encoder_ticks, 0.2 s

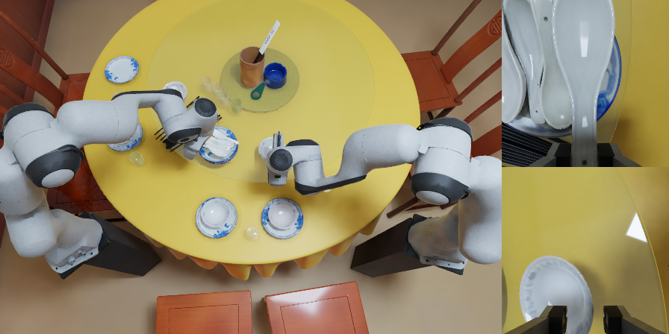R joints -1 33 -2 -109 -39 145 -124, 287 -85 118, 41 -1 -91, -91 4 -41, 28. L joints -12 23 6 -116 12 130 94, 354 218 148, 9 23 -97, -92 39 1, 17. Camera -225 -5 1264, 39 2 -92, 1 -100 -1
2035,2418,2026,804,1609,3695,633,28,1907,2315,2115,731,2188,3529,3122,17

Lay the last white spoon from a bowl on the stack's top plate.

2020,2438,2042,831,1620,3690,602,28,1909,2320,2115,737,2194,3537,3136,3
